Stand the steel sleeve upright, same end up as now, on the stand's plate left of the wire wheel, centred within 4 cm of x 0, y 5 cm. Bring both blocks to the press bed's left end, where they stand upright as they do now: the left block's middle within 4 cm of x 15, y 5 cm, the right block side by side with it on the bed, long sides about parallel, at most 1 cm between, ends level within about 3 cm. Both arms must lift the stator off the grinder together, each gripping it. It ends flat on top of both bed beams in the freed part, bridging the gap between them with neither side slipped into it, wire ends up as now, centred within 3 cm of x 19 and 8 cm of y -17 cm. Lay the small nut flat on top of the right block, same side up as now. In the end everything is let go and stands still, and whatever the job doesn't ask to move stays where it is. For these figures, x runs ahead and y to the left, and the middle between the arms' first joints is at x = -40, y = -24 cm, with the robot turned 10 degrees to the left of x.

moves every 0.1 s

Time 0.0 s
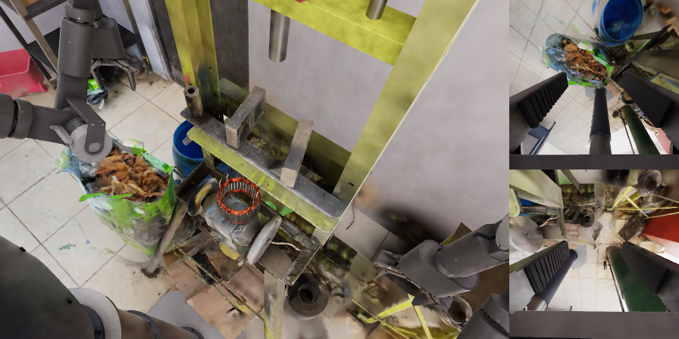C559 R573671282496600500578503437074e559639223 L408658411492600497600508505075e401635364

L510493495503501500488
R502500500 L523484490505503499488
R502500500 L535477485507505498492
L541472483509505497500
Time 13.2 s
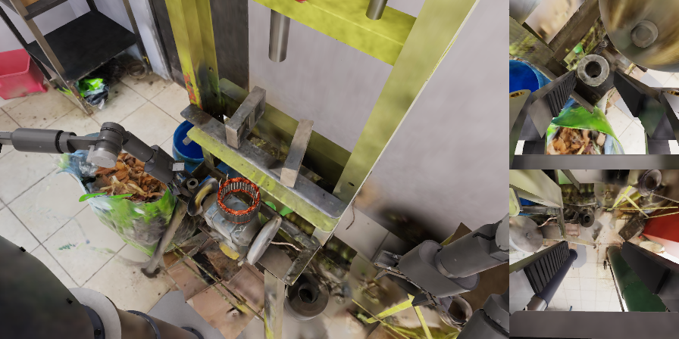C559 R573671281496600500578503437074e559639223 L448736376542591501502500400056e332655365

hold
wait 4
L496486498500500506500
L492471495499500511500
L497457497499497512500
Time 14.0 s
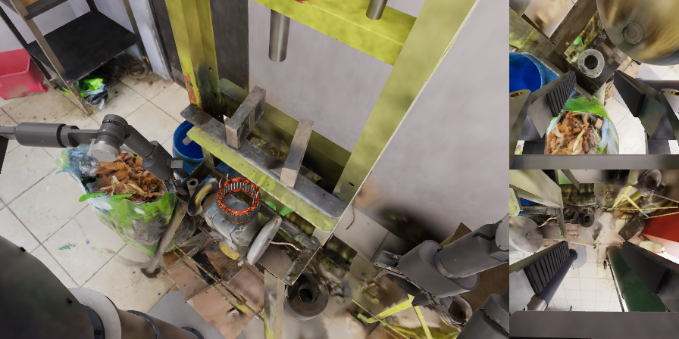C559 R573671281496600500578503437074e559639223 L444729375530595501504500400056e338654368

L498453499499494514500
L501453500498493513500
L504453502498491512500
L502454503498490512500e553491505
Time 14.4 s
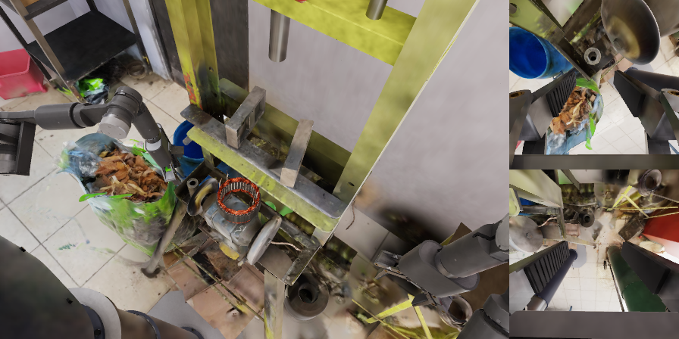C559 R573671281496600500578503437074e559639223 L441710375508600501517499401056e357649374

L504454502498490511500e553489502
L508451500498488509500
L514447500499486507500
L521447501502485502500
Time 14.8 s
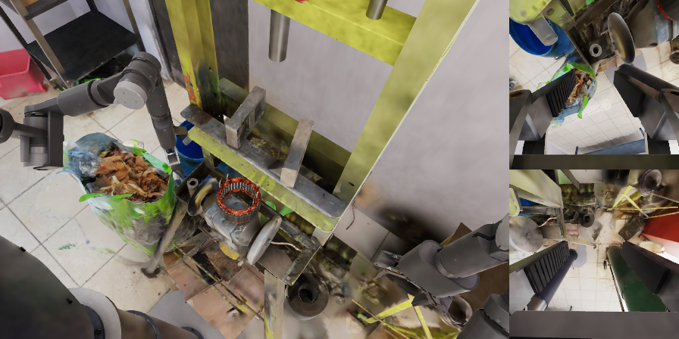C559 R573671281496600500578503437074e559639223 L443690375494600499537501407056e378644374

L526449500503485497500
L527450499503485496500
L528450500504485495500
L528451499504485494500
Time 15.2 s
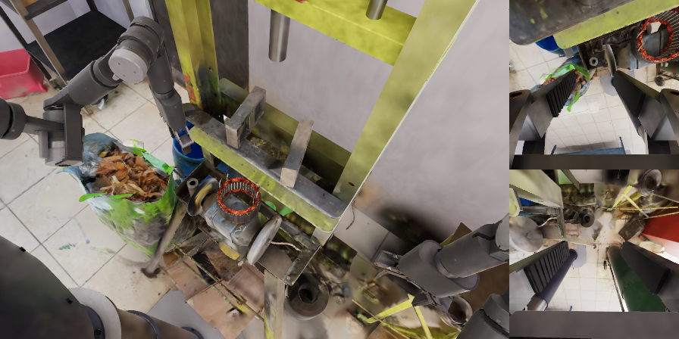C559 R573671281496600500578503437074e559639223 L453670375499600503559503419056e393636372

L528451499504485494500
L528451499504485495500
L527451499503485495500e530464505
L527450498503485495500e526460509
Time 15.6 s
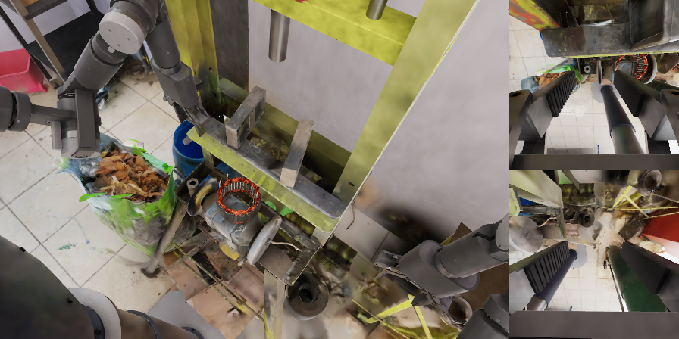C559 R573671281496600500578503437074e559639223 L464649374505600508577502436056e407624371

L525450502505484495500
L523456501504487495500
L520463498503490496500e516465505
L511479499502494498500e506477508
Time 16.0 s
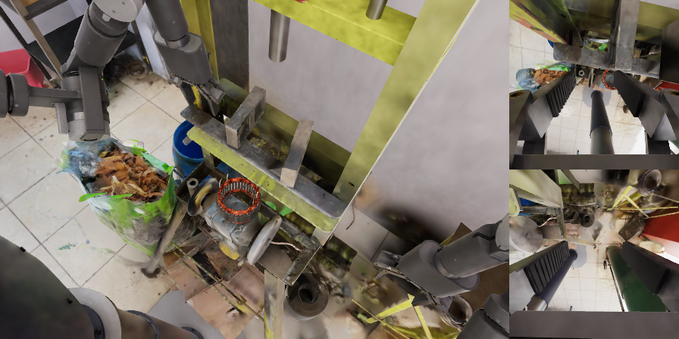C559 R573671281496600500578503437074e559639223 L473633373509599514588499452056e415611371

L502493503
hold
hold
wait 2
L507502502501500500500e500498501
